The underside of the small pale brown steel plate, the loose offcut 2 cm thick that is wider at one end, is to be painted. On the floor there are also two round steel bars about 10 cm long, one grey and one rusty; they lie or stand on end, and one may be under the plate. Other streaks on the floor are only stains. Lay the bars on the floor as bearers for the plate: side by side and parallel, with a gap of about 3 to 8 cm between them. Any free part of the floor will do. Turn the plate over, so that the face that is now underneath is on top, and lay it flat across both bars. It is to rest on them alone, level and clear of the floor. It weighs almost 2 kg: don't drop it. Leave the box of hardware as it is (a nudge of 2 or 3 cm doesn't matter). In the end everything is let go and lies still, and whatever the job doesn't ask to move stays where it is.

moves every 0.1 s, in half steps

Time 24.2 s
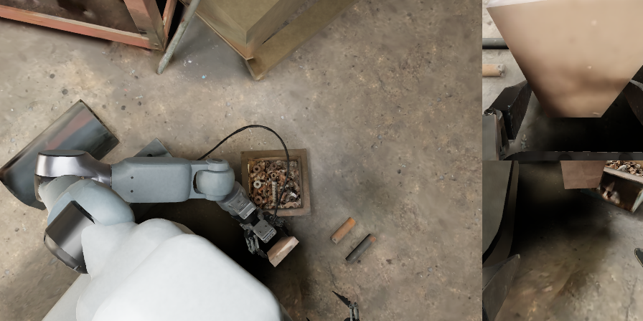C580 R550835208441550563574502568100e573716124 L526830240556558441429496429078e398756281

L541514440490500485490
L536502462493500488490
L532506466494500489490
L538516464495500488490
L535524464497500490490
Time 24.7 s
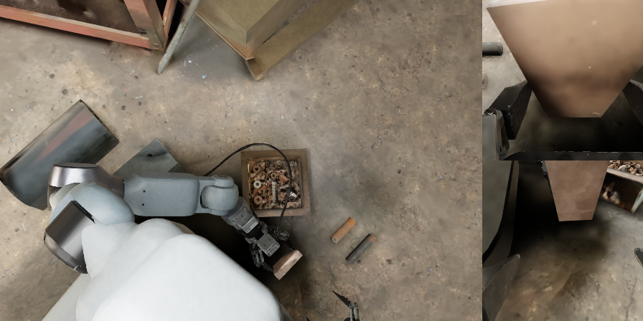C580 R550835208441550563574502568100e573716124 L530840231558554440429497429078e403761275

L529520469496500493490
L529512482496500493490
L530492489497500490490
L529486492497500490490
L531488493497500490490
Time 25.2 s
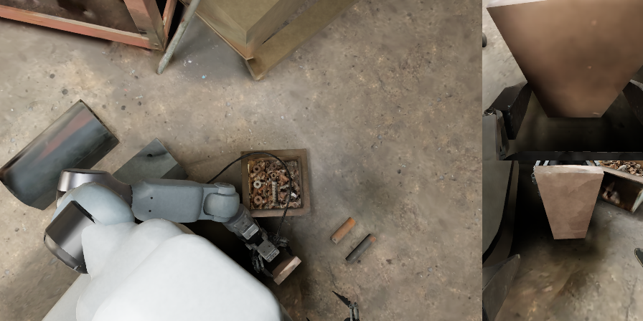C580 R550835208441550563574502568100e573716124 L530849228558554439429497430078e407764272

L531488493498500491490
L529486494498500491490
L531482493497500490490
L532482495497498490490
L532482495498498491490
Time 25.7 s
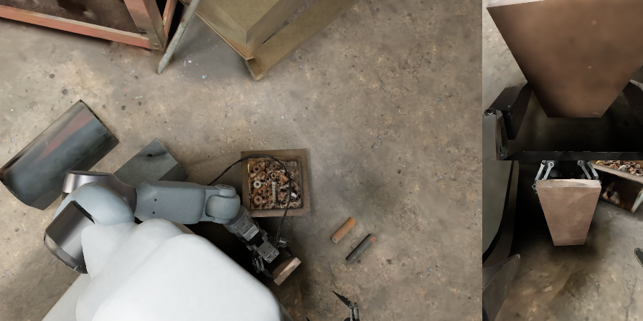C580 R550835208441550563574502568100e573716124 L531852227558554439429497430078e409765271

L531482493498500491490
L526482497498500491490
L521482501498500494490
L518482503
L519482505
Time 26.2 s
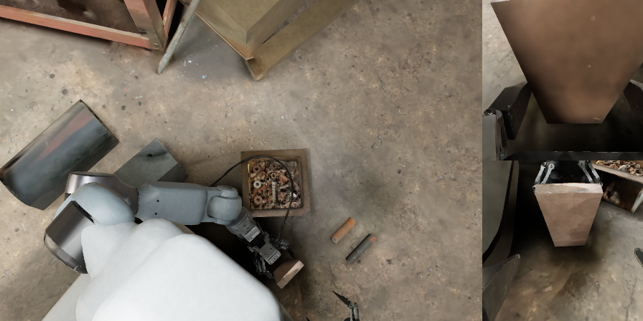C580 R550835208441550563574502568100e573716124 L532852226558553438428497430078e410765271

L518482503
L518482503e504502492
L518484503
L516484500
L509486495
L508488494
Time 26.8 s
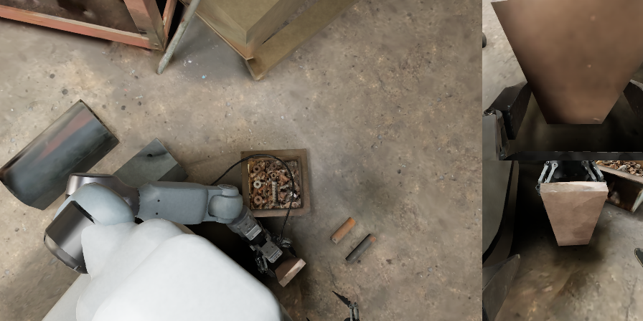C580 R550835208441550563574502568100e573716124 L534852227559552439429498430078e411765270

L506490495
L505492496
L503496497
hold
hold
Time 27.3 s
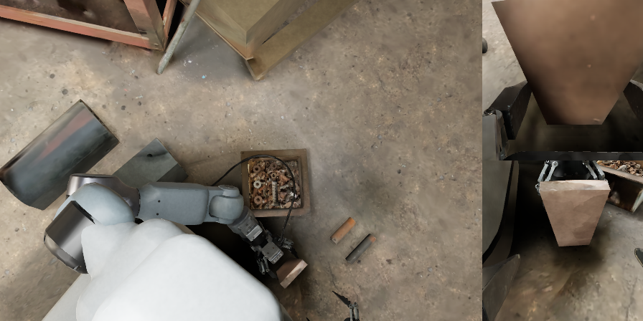C580 R550835208441550563574502568100e573716124 L534850226560551438429498430078e411766270

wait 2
L502500499496500495490
L505500496491502489490
L505506496490502490490
L501512502489502493490
L499512506493500498490
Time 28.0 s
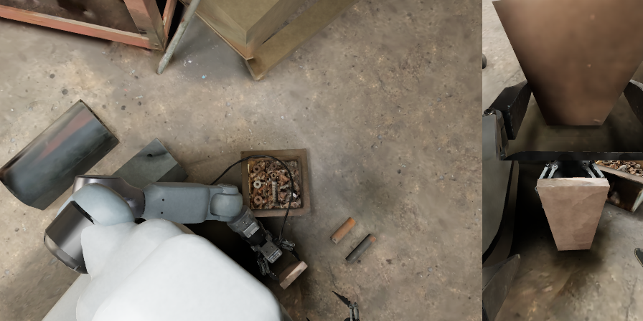C580 R550835208441550563574502568100e573716124 L536849224562541433427499431078e414767270

L501510507
L499506506
L501504504
L501504504
L501504504
L500504503
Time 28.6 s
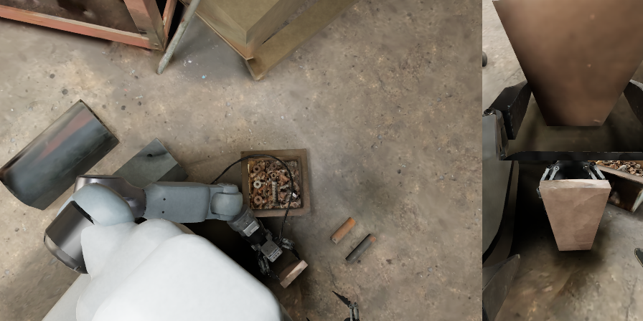C580 R550835208441550563574502568100e573716124 L536850225562541433427498431078e415767270

L498504501
hold
hold
L500506500
L498510501
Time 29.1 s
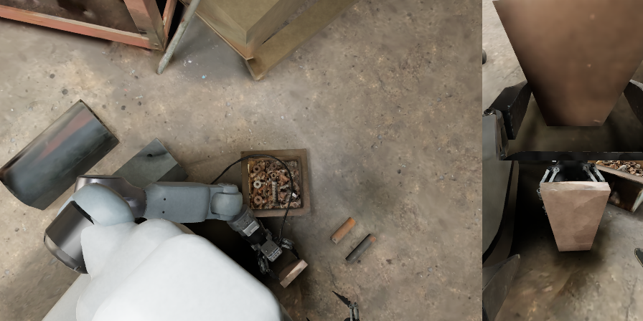C580 R550835208441550563574502568100e573716124 L536851225562541433428498431078e415767270

L498510501
L498510501
L500508500
L500510500
L497512500
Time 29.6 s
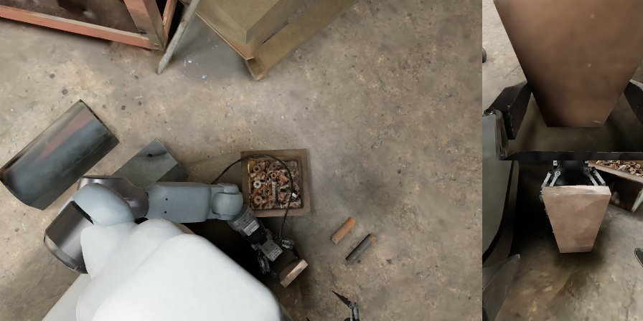C580 R550835208441550563574502568100e573716124 L536852225563540433428498431078e416767270

L500500500
L500500500500500500490
hold
hold
hold
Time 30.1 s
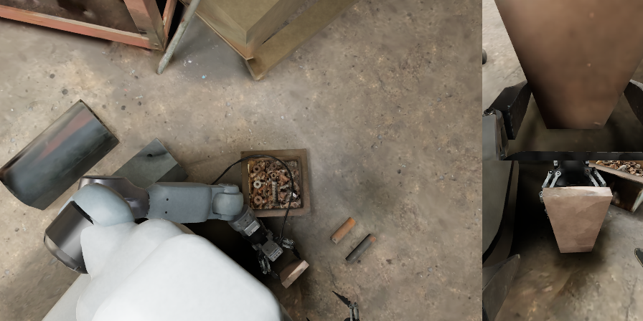C580 R550835208441550563574502568100e573716124 L537852225563540433428498431078e417768269

hold
L498504501
L497506503
L495506504
L494508505
L494508505
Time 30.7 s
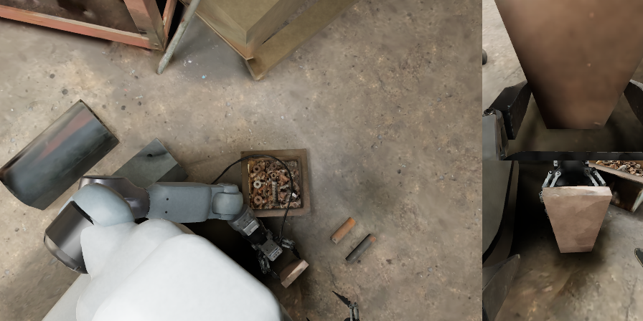C580 R550835208441550563574502568100e573716124 L537852225563539433428498431078e417768270

L495508504
L495508504
L495508504
L495508504
L495506504
L495506504
L495506504
L497506503501500502525
L497506503501500502525
L497506503501500502522
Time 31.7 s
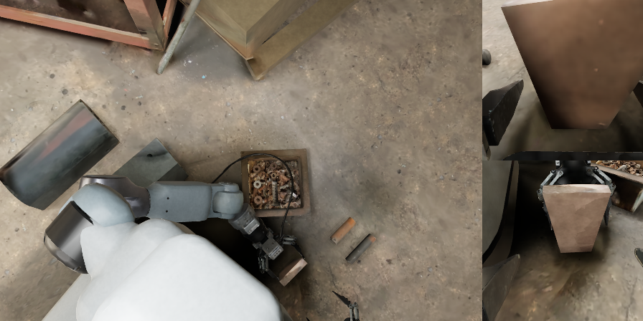C580 R550835208441550563574502568100e573716124 L537851226563539433428499431097e417768270

L492506496500500503508
L492506496
L493504495
L496504498
L496504498
L497502500
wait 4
R485514523 L488490510
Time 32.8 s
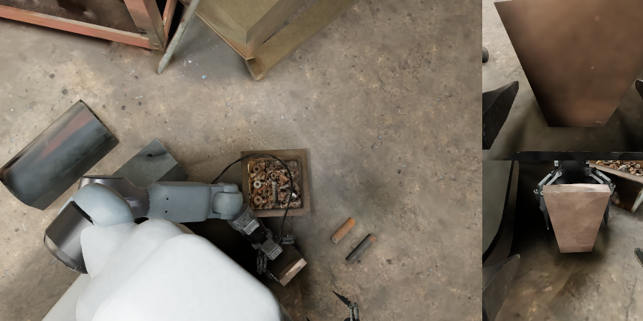C580 R550836208441551563574502568100e572717124 L536852226563540433428498431101e416767270

R473528546 L475480523
R466530559 L474472532
R482516535 L478460536
R496504511e483516498 L476452540
Re485508494 L487442544
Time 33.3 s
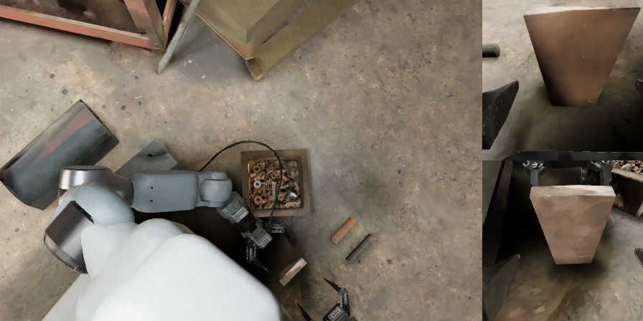C580 R545840216441550563574502568100e568725126 L528845235563540433428497431101e407763275

L499436542
L507450528
L510452528
L513446528
L515442534
